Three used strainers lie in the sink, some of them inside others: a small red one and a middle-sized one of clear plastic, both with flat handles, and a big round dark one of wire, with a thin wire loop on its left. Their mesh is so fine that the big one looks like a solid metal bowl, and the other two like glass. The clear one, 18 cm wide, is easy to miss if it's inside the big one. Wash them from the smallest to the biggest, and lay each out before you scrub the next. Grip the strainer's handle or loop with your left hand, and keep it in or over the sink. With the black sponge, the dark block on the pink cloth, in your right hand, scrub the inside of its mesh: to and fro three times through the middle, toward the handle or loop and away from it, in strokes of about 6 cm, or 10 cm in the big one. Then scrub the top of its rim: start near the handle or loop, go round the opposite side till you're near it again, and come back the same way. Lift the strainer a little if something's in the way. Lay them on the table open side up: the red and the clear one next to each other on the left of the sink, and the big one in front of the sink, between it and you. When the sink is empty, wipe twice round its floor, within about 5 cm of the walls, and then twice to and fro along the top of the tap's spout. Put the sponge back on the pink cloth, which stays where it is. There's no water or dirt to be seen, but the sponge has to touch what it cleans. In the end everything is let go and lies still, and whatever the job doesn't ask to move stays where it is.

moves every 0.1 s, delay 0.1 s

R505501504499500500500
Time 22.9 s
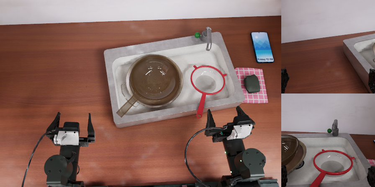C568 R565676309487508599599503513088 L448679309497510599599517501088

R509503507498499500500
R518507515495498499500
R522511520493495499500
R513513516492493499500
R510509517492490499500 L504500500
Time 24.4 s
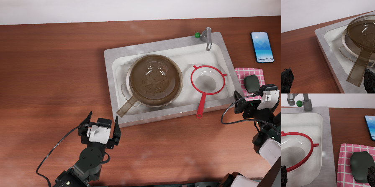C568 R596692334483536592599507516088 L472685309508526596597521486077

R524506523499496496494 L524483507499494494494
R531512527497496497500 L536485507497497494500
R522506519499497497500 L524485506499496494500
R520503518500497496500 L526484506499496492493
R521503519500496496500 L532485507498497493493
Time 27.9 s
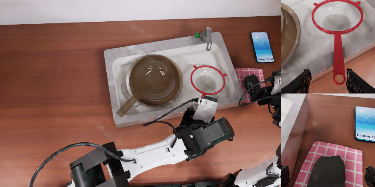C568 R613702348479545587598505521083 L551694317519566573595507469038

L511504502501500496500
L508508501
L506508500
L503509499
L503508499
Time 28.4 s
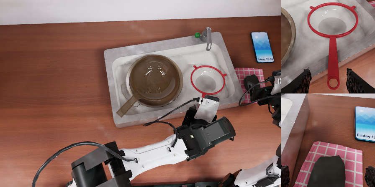C568 R613702348479545587598505521083 L553693317522564574595504469038

L503508499
L503508499
L503508499
L503508499
L502506499
L501502499
hold
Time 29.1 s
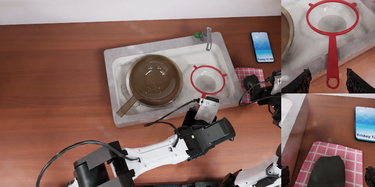C568 R613702348479545587598505521083 L554695317521564574595505469038

hold
R500505502 L502505500
R499509504 L503510501
R499517508500501499495 L504520502
R498520510500501499495 L503527503
R499518508 L501523502
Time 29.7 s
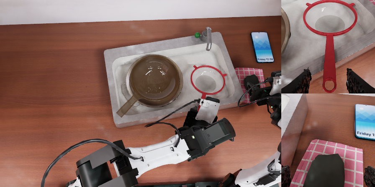C568 R614706349480545587598504521079 L555698318522563574595503469038

R497516509 L500520502
R498511510 L501515503
R497511509500502500500 L501514503
R497508506 L499512502
R497507506 L498511502
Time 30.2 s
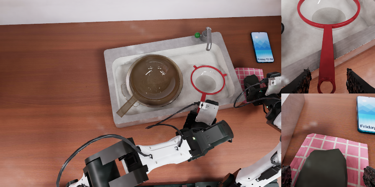C568 R613713352480545587598505520078 L556705318522564574595504469038

R497507506 L498509503
R497508507 L498510503
R497507506 L498511503
R497505506 L498510503
R497505506 L498510503
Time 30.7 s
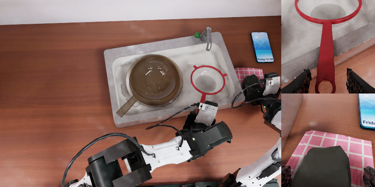C568 R613716353480545587598505520078 L557708318522564574595503469038

R497503505 L498508503
R498502504 L498506502
R498500503 L498504502
R498499503 L498503502
R498499503 L498503502
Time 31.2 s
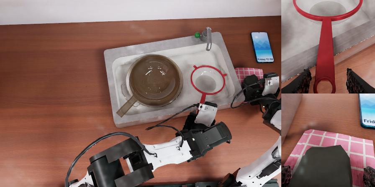C568 R613717353480545587598505520078 L557709318522564574595503469038

R498500503 L498503502
R498499503 L498503502
R498500503 L499502502
R498500503 L499501502
R497500503
R498499503
R498499503 L499499502
R498500503 L499499502
R497499503 L499499502
R497500503
R498500503
R498500503
R497499503
R497499503
R498500503
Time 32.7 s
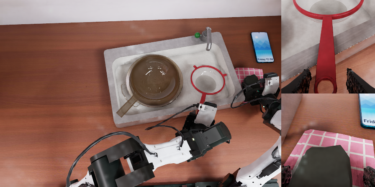C568 R613717353480545587598505520078 L557710319522564573595504468038

R497500503
R497499503
R497499503
R497500503
R498500503
R497499503501501499460 L500500500500500500462
R497500503501501499460 L500500500500500500462
R497501502500501500460 L500500500500500500485
R496502501499501501460 L500499500500500500485
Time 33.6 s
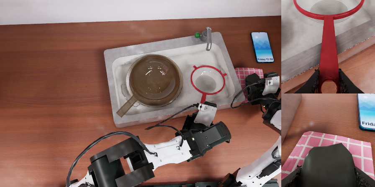C568 R614717354481544588598504520048 L557710319522564573595504468016

R496501502499501500460 L500500500500500500485
R496501502499501500460
R496501502
R496501502
R496501502
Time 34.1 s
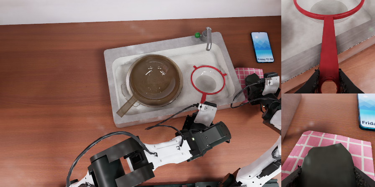C568 R613717354481545587598503519048 L557710319522564573595504468016

R497501501
hold
hold
hold
R499494499 L501495499
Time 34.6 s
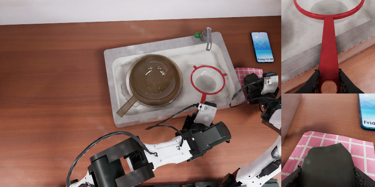C568 R613717354482545587598504519048 L557710319522564573595504469016

R499488499 L501490498
R497471498499500500490 L501475497
R496454498499500499490 L502461495
R493435499497501497490 L504442494501500497490
R491426499495502495490 L507426493502500494490
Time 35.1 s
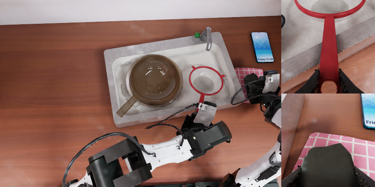C568 R611712352480551584598509518048 L554709318517568572594510468016

R491425501494503492490 L508413494504501490490
R499444505499503491490 L509427497505500489490
R498451502497503492490 L505430495504501490490
R498467498495503495490 L492443496502504494490
R498464500498502494490 L481445497502507494490
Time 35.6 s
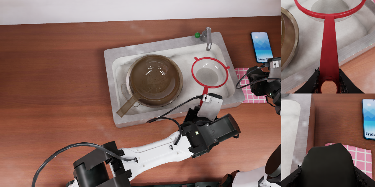C568 R605693351482563576598510515047 L553690317518568572594509468016

R502467503502502494490 L484452498503507493490
R503476502502502496490 L472468503502508496490
R503483502503501497490 L466484505501510499490
R502484502503500498490 L461491505500512501490
R502484502503500498490 L462487505501514500490
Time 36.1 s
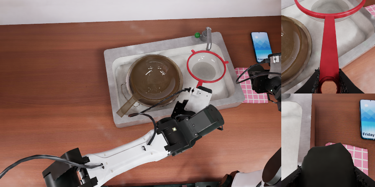C568 R604688351486566574599507513047 L542679319526566570592505461016

R501484502503500498490 L463485503501516499490
R501484502504500498490 L463486502501517499490
R501484502504500498490 L478488499501514499490
R501484502504500498490 L480489499501514499490
R501484502504500498490 L476491499501515498490
